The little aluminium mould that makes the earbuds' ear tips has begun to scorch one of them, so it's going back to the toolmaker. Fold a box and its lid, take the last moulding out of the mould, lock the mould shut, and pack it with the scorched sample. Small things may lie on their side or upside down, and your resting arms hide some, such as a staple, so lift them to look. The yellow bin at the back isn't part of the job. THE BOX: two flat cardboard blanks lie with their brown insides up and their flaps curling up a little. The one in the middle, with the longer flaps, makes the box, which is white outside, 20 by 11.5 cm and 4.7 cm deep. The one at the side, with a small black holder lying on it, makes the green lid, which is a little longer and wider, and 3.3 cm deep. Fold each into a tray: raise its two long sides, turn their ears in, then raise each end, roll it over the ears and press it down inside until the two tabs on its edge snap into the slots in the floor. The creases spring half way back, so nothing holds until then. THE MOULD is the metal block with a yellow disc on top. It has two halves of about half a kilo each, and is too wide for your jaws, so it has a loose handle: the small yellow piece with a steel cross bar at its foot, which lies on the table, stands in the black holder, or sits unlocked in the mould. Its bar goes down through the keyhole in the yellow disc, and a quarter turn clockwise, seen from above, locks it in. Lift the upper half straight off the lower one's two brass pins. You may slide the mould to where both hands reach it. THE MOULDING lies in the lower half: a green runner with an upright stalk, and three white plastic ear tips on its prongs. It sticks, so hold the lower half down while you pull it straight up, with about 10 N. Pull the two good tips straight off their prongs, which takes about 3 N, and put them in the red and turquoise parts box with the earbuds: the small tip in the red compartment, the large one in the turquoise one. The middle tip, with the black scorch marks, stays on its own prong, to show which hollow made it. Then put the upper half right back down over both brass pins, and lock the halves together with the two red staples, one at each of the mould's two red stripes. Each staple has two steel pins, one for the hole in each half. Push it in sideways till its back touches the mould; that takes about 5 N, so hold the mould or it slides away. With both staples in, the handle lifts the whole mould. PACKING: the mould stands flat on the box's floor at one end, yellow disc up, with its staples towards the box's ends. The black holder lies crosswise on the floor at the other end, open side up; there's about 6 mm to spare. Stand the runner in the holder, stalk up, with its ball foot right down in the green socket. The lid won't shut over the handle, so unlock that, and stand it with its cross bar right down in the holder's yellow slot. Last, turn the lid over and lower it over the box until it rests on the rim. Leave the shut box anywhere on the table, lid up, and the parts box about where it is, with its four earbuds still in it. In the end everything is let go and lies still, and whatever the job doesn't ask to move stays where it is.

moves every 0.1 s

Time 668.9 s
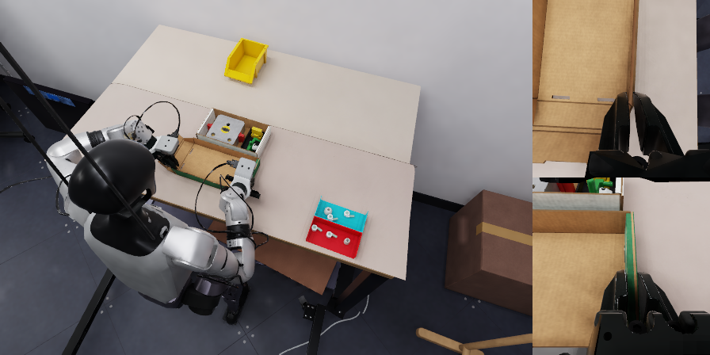C560 R485731385528563572594499465008e482709309 L427723389554583486476499403003e370675367

L494482494501469488493
L497484495502464486500
L497484496503461485500
L498483498503460485500
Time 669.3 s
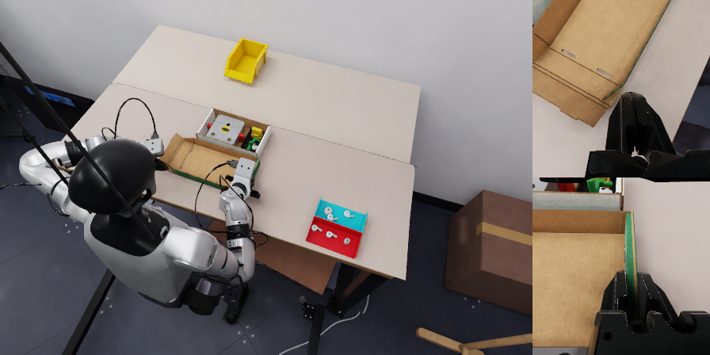C560 R485731385528563572594498465008e482709309 L421723387560579514522501402000e361670358

L498482499504460484500e485483476
L498481500504459484500e490482479
L504481503505474487500
L510480508505488490500
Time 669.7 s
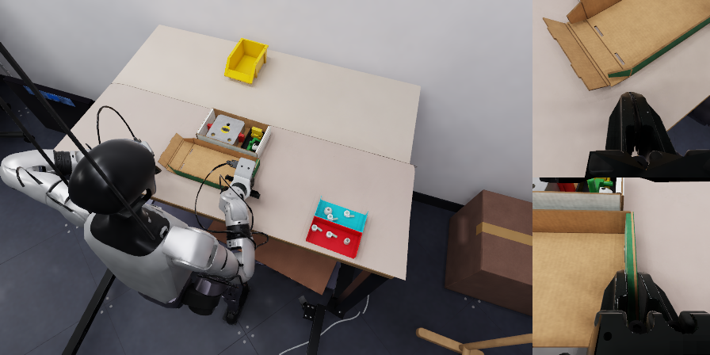C560 R485731385528563572594498465008e482709309 L417721386556572540558499419000e357664351

L510486507504497493500
L507492502501499495500
L506494501501500496500
L505495501501500496500
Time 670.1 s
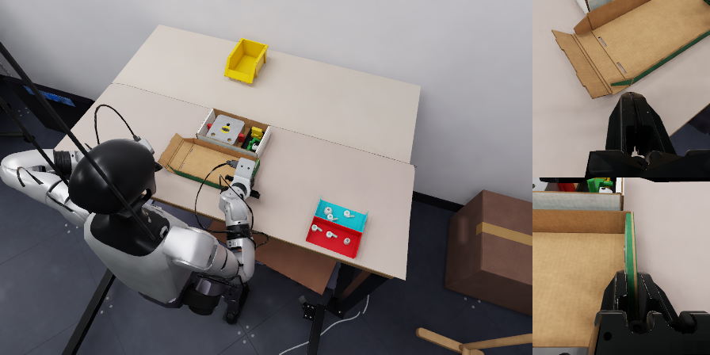C560 R485731385528563572594498465008e482709309 L418719387558570542560499420000e357664351

L504496501500500497500
L503497500
L502499500
hold
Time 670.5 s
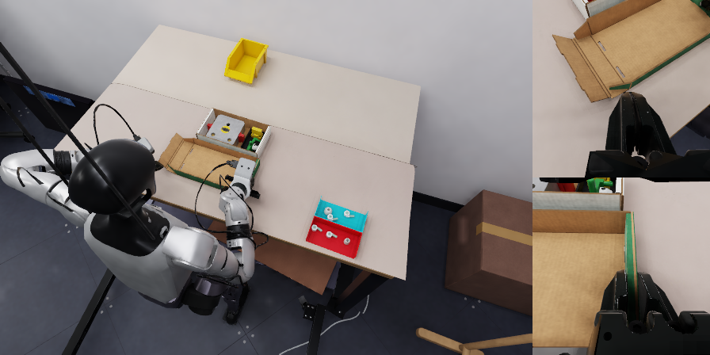C560 R485731385528563572594498465008e482709309 L419718387559568543560498420000e357665351

hold
hold
hold
L499516498
L499531495
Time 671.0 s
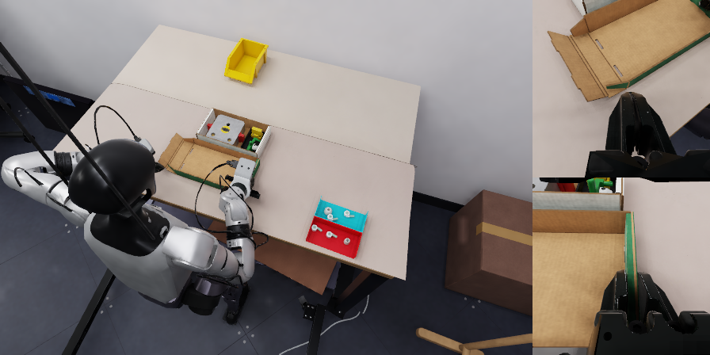C560 R485731385528563572594498465008e482709309 L420721386560568541560495420000e357668351

L501533504501497501500
L502526514502494503500
L505514524501489504500
L506508528499486504500
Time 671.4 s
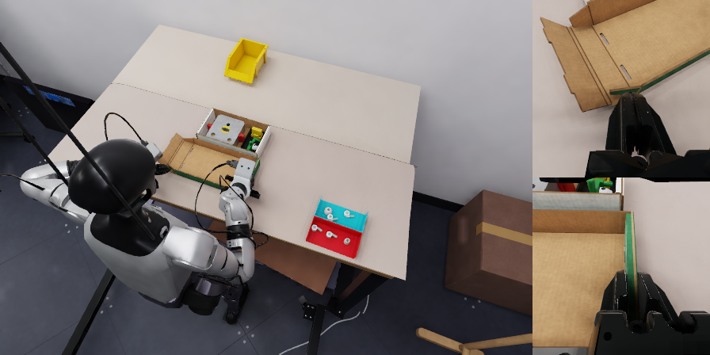C560 R485731385528563572594498465008e482709309 L422728392556567548567498426000e360681354

L509498533497482504500
L511492536497480503500
L512489537496480503500
L511490539496481503500
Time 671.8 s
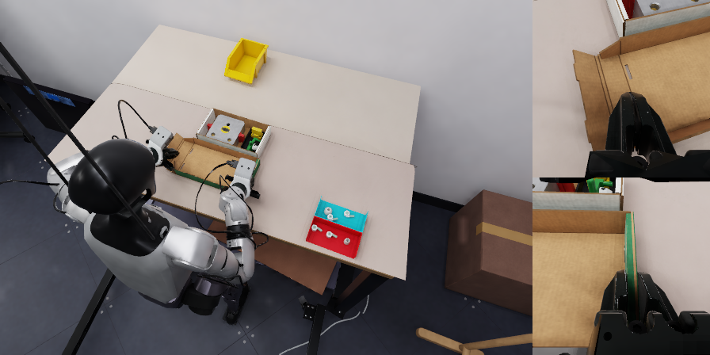C560 R485731385528563572594498465008e482709309 L428724406543569558582498442000e369687363

L513494544497488503500
L515498549498494502500e538501525
L515502553499497502500e540496523
L514501556
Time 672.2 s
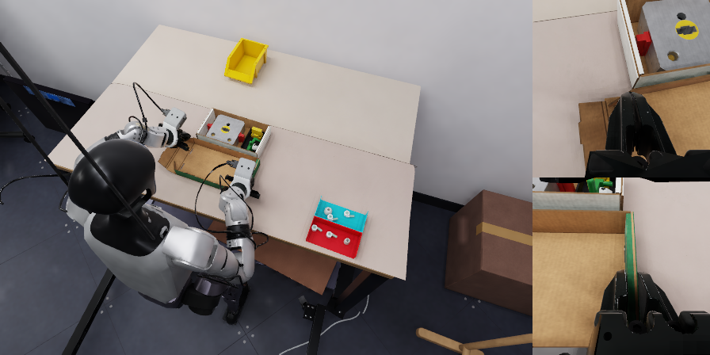C560 R485731385528563572594498465008e482709309 L435722422539571559585496448000e382688371

L506514540501498503500
L500530520
L493523496
L491506482
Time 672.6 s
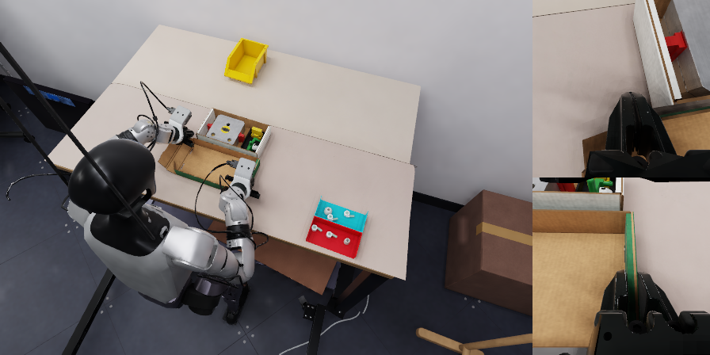C560 R485731385528563572594498465008e482709309 L434731427535573559587498451000e387689373

L491494471
L496488469502502497500
L494477466502502497500
L491466465502502497500
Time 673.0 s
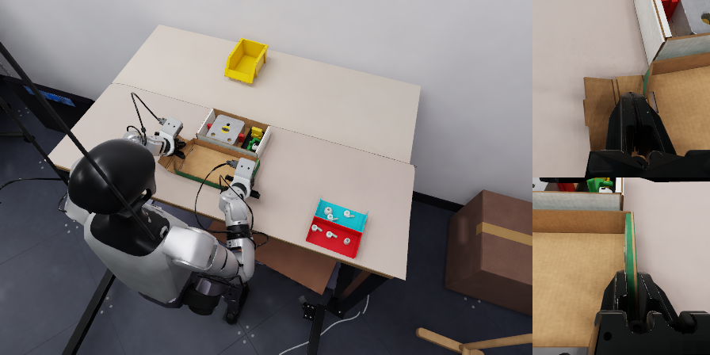C560 R485731385528563572594498465008e482709309 L428729416534573559587499451000e377691367

L485461469500501495500
L480463473498500492500e470491481
L469474492492496484500e469490476
L461481510489494476500
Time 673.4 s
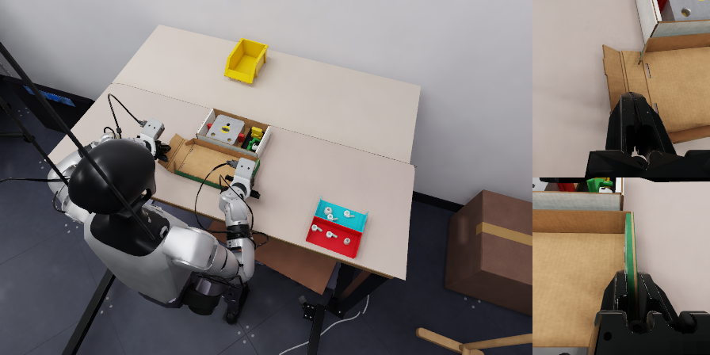C560 R485731385528563572594498465008e482709309 L418722407540574554588486454000e367688360

L462493521487492474500
L469503520486492475500
L488521512486494480500
L500537503485496485500e514523503
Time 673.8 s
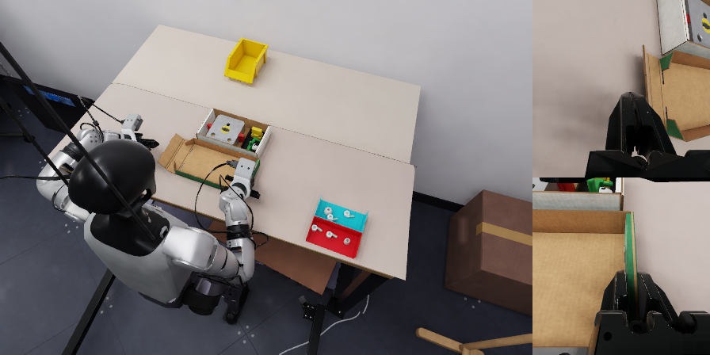C560 R485731385528563572594498465008e482709309 L410726412557569545582454467000e363686356

L506530499490498492500e513520503
L501514500496499498500
L497499503
L500497502
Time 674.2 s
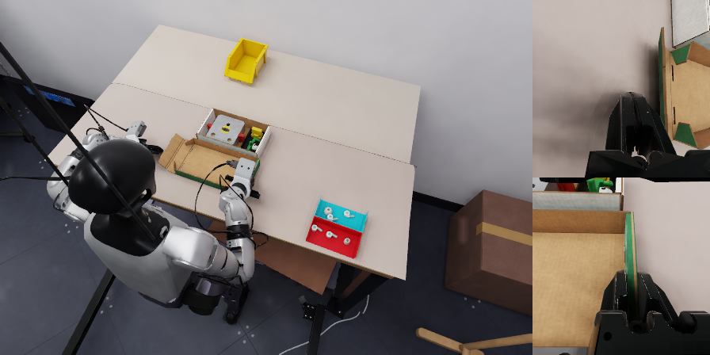C560 R485731385528563572594498465008e482709309 L411732411559569541581448472000e366691357

L500496502
L500496502
L501497502
L501498501
L501498501
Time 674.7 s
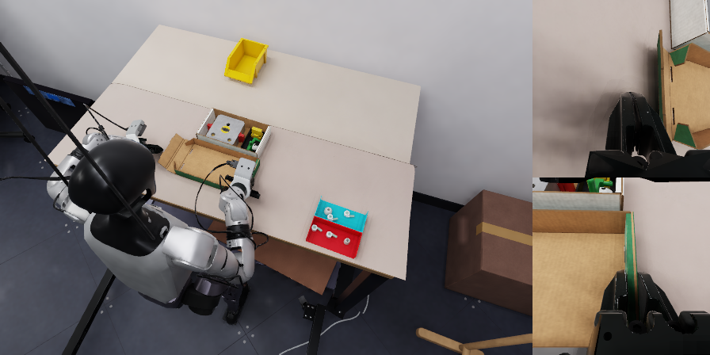C560 R485731385528563572594498465008e482709309 L411732411559569541581448471000e366691357

hold
hold
hold
L515500494500500500514
L531501488500500500510
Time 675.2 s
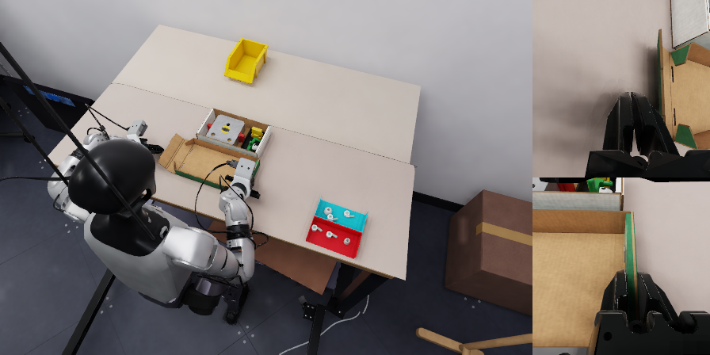C560 R485731385528563572594498465008e482709309 L413732411558570542582450471006e367692357

L535494486500500496528
L528489488500499494521
L518483492500498494528e506513494
L514481493500499494518e507512495
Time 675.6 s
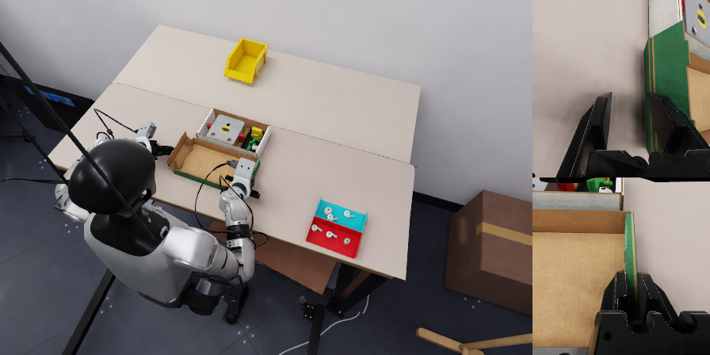C560 R485731385528563572594498465008e482709309 L421728408559567544580447472040e369696356

L518486491500500495510
L521494489
L523501488497502496494
L521503489495503495494
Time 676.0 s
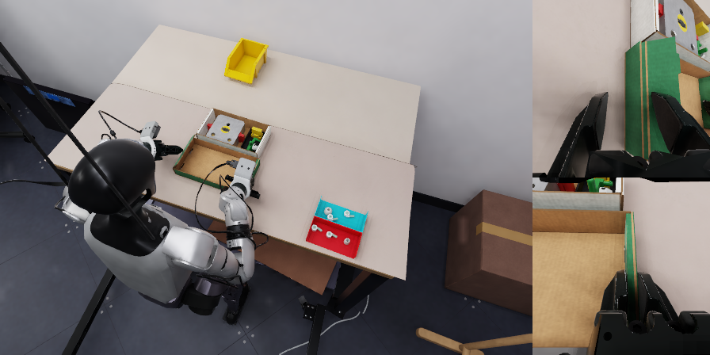C560 R485731385528563572594498465008e482709309 L427726406561565545579445472042e372700355

L519504490493504493487e515512500
L517505490492504493490e516513499
L512506491499502500490
L505508494507499510495
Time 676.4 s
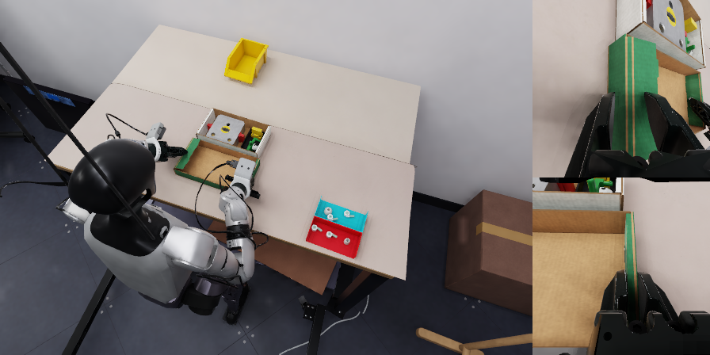C560 R485731385528563572594498465008e482709309 L432726405567563540574438474030e376703356

L504508494515497518495
L503509495519495522500
L502509495521496525494
L501511496521497526495
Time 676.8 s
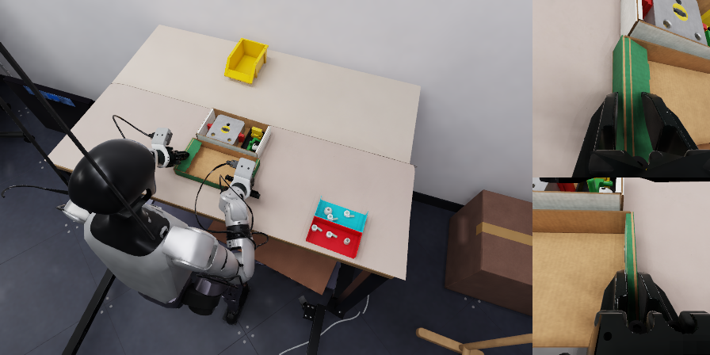C560 R485731385528563572594498465008e482709309 L432728404547565559588467467023e380707353

L500514496520498526500
L501517496520499526500
L498513496513500517490
L496510497506501509490
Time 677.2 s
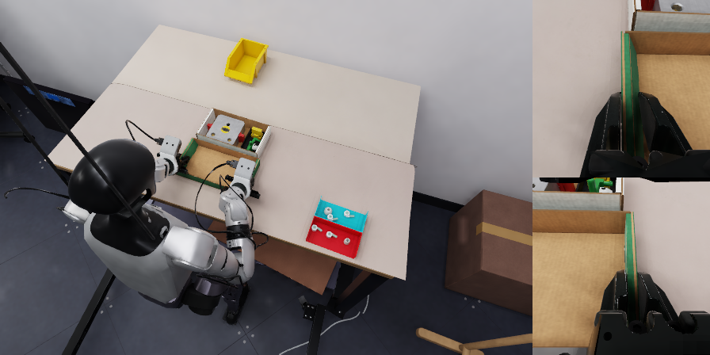C560 R485731385528563572594498465008e482709309 L432731405530561573594496465016e382709351

L497506497501501503482
L499506496499501502485
L501506495498501501492
L501506495498501501492
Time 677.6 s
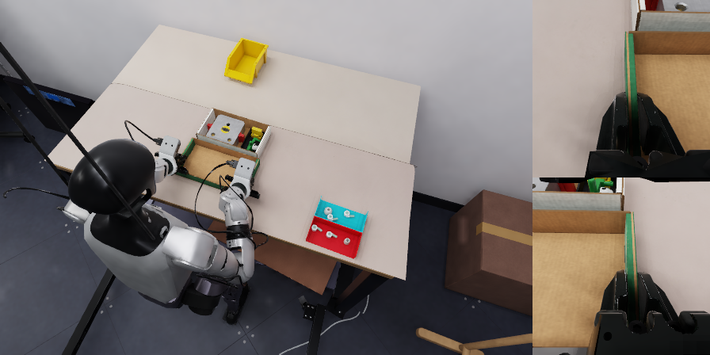C560 R485731385528563572594498465008e482709309 L431731405529561574594497466009e382708351

L501506495498501501492
L501506495
L501505495
L501505495
L501505495
L501505496
R501500500500500500514 L501505496
R501500500500500500505 L501505496
L501505496
R503496502 L501505496
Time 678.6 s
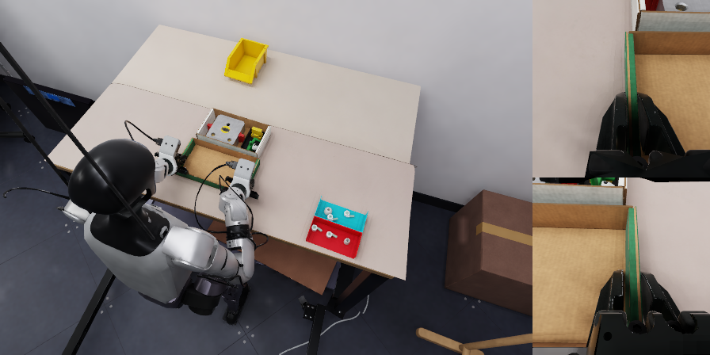C560 R484732385527564572594498466014e482709309 L431731405529561574594497466009e382708351

R503497502 L501505496
R502497502 L501505496
R502497501 L501505496
R501498501501501499512 L501505496
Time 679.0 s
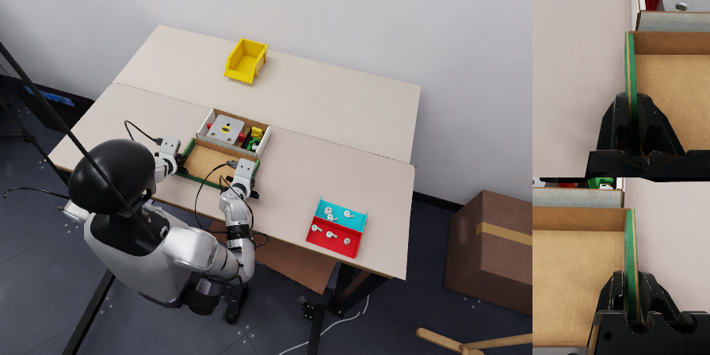C560 R485732385527564572594498466013e482709309 L431731405529561574594497466009e382708351

R500498501501500499512 L501505496
R500499501501500500508 L501505496
L501505496
L501505496
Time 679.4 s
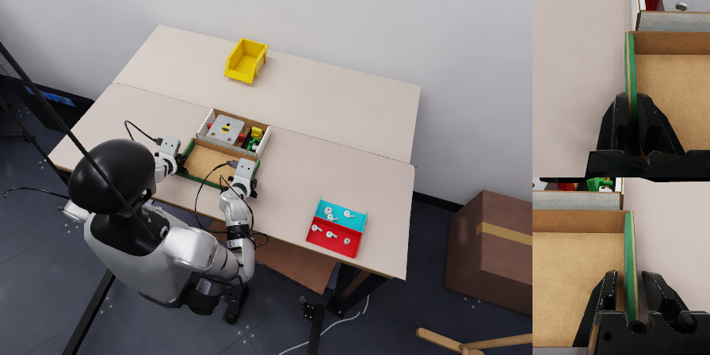C560 R485731385528563572594499465025e482709309 L431731405529561574594497466009e382708351

L501505496
L501505496
R496486490 L501505496
R493472481 L501505496
R506464472501493504500 L501505496
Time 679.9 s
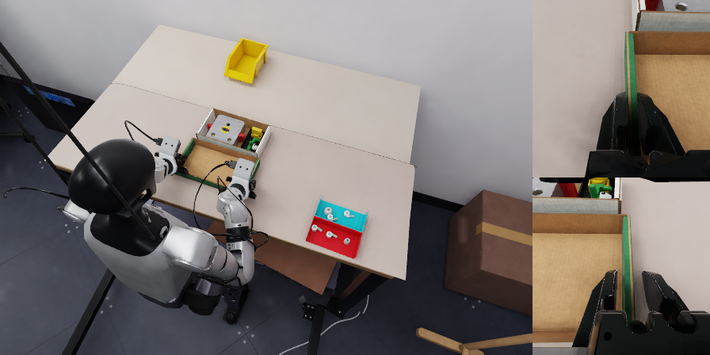C560 R485726382527563572594499465025e483708306 L431731405529561574594497466009e382708351

R522467469502487507500 L501505496
R537472467502483509500 L501505496
R538472470504482512500 L501505496
R528470480505483512500 L498490494500502501492
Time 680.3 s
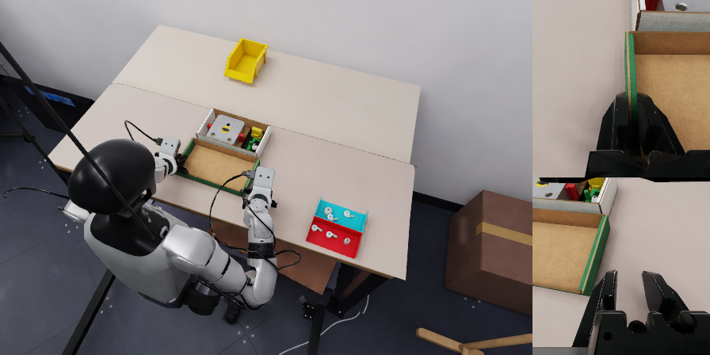C560 R496718370507565575599508485025e494697294 L430731405528561574594498465009e381708351

R518470489506484513500 L496475492502503500492
R509470493505484513500 L498459493510511497492
R510473492504484512500 L503448498519517493492
R509473492503485511500 L507447503524522492492
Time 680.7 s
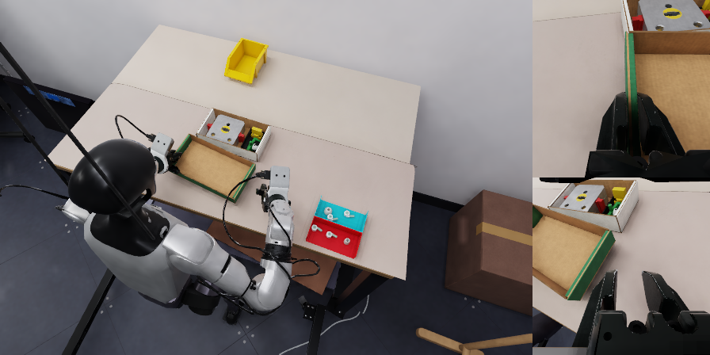C560 R498709367480561577597523507025e500687290 L429720403539553575588502452009e375705351

R510473492503485511500 L512445508526522491492
R507474494503485511506 L515447515526522491492
R504475497504485510506 L518449519526522490492
R498478499504484510511 L518451523527522491492
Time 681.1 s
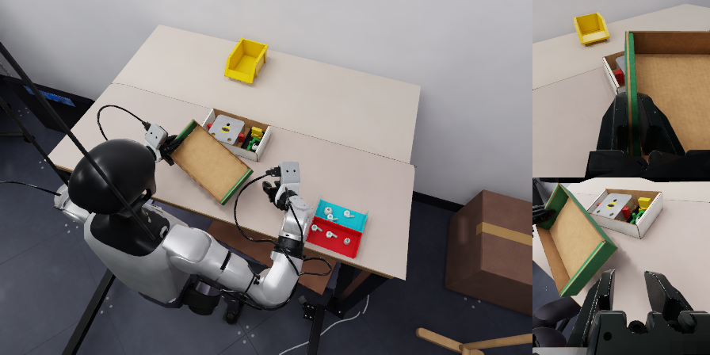C560 R498701365457555572590534528032e503681292 L434705408563527572573511432009e369698353

R496480500503484511509 L518451524528521491492
R492482503502484511517 L518452523528522492492
R490484505502485511513 L517453522527522492492
R484488506501485510514 L515454522527522492492
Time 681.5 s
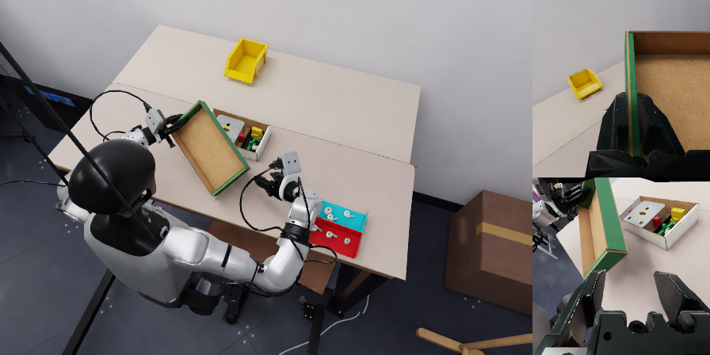C560 R494695367436545562577543548052e505678299 L441690416582501557554527421009e372695359

R480490508501486510508 L514455521527521492492
R474493510501486510508 L514456521527521493492
R472495511501486510500 L514457520527521493492
R483497507500492507500 L507473513518514496492
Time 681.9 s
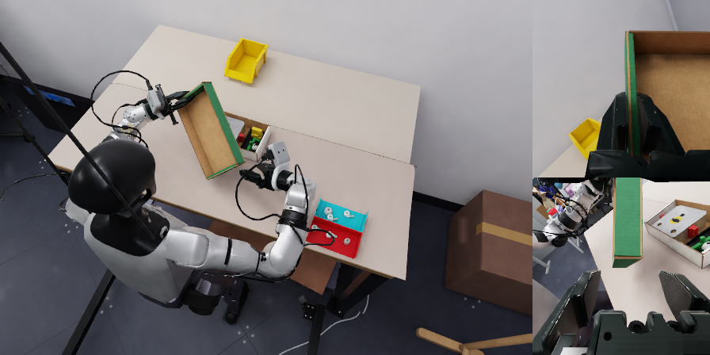C560 R483692370421536549561549562061e506680306 L447676423593480531537547420009e382693368

R495498503499498503500 L500489506509506498492
R503498500 L497496500503501500492
R504496501 L500491498503501498492
R504495501 L501490498503501498492
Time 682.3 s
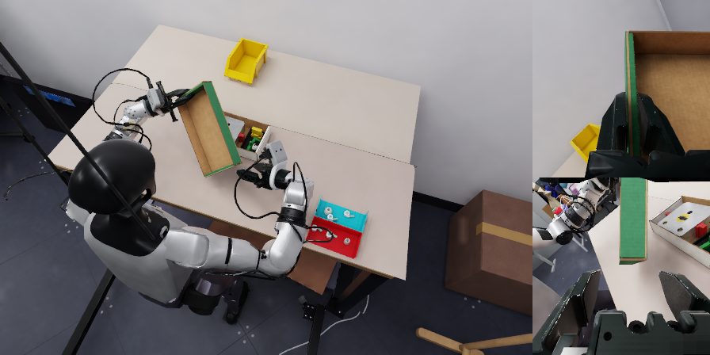C560 R482693370420536547560551562061e505680308 L446676424594480528534550421009e385692370

R504495501 L500490499503501498492
R503495501 L500491499
R503496501 L500493500
R502498501 L500495500
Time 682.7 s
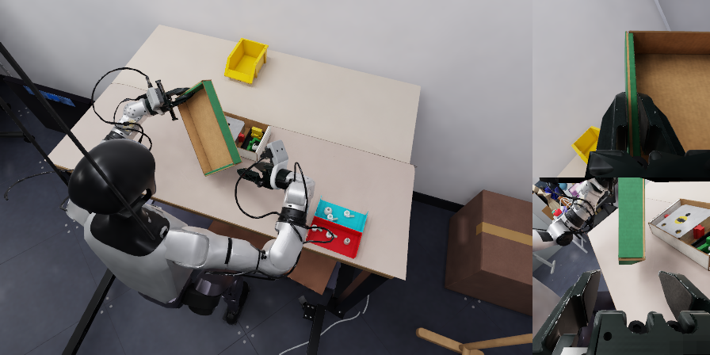C560 R483692371420536548560551562061e506680308 L447675424594479527534551421009e385692370

L500497500
hold
hold
hold
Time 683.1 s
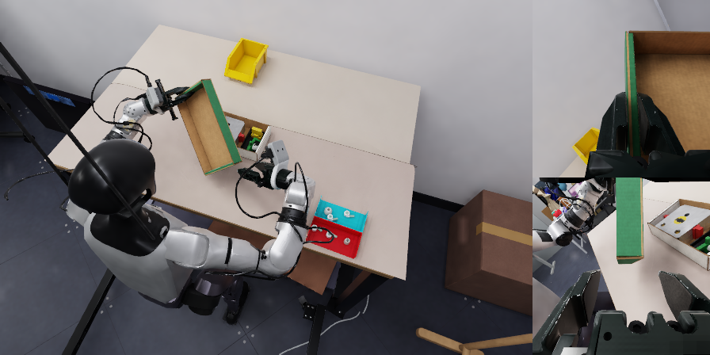C560 R483692371420536549560551561061e505680308 L446674424594478527535551421009e385692370

hold
R493502506502499501500
R488505510
R488506510
R488507507500499500500
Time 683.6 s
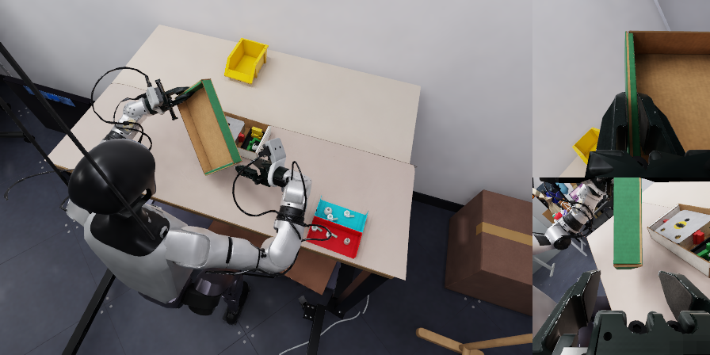C560 R481693373420533550560550562061e505682309 L446674424594478527535551421009e385692370

R487506506
R487505506
R489504504
R490504502
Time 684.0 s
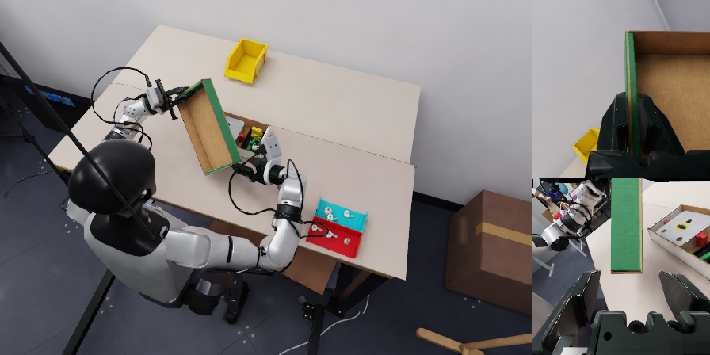C560 R479694376420533550560550562061e504683311 L446674424594478527535551421009e385692370

R489504502
R488504503
R488504503
R490504502
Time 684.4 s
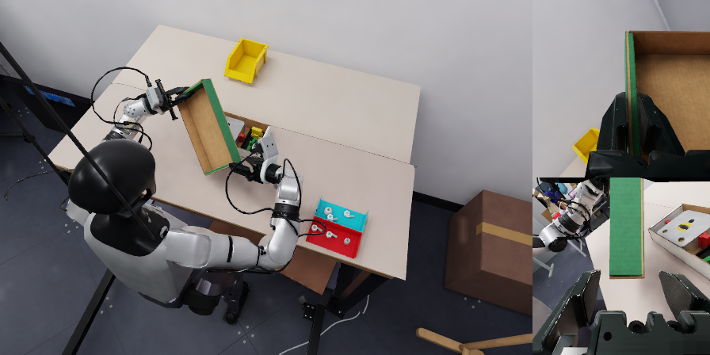C560 R477695377420533550560550562061e504684312 L446674424594478527535551421009e385692370

R492503500500498500478
R494501499501498500478
R494501499501498500487
R495501499
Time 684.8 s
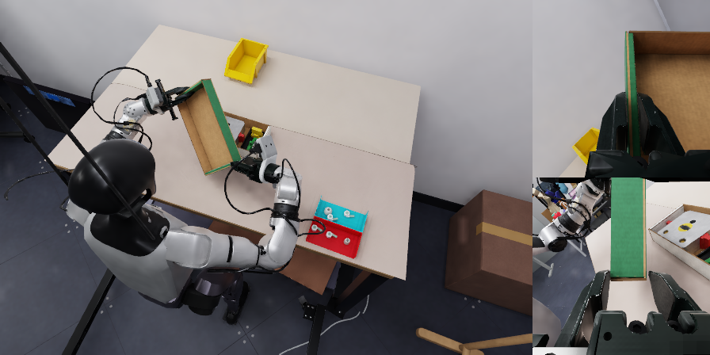C560 R476695377420533550560550563040e504685312 L446674424594478527535551421009e385692370

R495502499
R497502499
R498502499
R499501499499500500478
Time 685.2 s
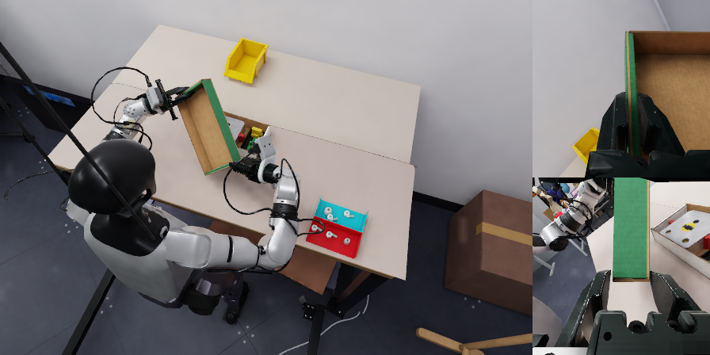C560 R475695377419533549559550564038e503685313 L446674424594478527535551421009e385692370

R499501499500500500478
R499500499500500500483
R499499500500500500483
R500499500500500500483
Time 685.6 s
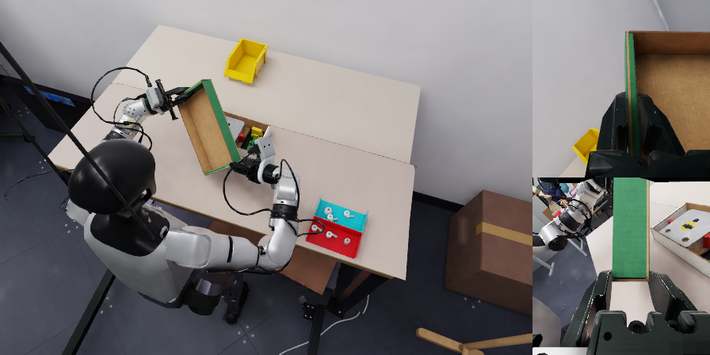C560 R475696377420533549559550563035e503685312 L447674424594478527534551421009e385692370

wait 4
L500499500500499500514
hold
hold
L499503500499500501492
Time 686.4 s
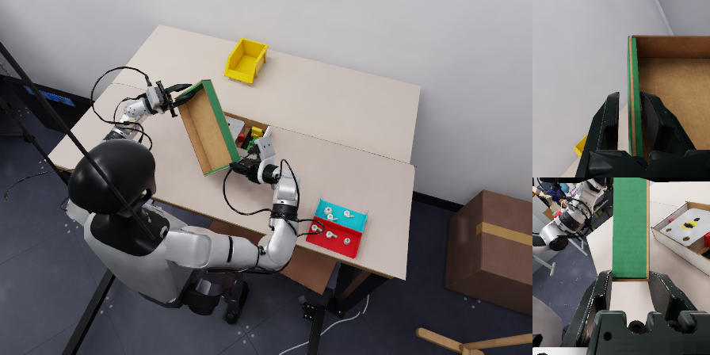C560 R475696377419533549559550563035e503685312 L447673424593477528536551422020e385692370

L499503500499500501490
L499503500500501501494
hold
hold
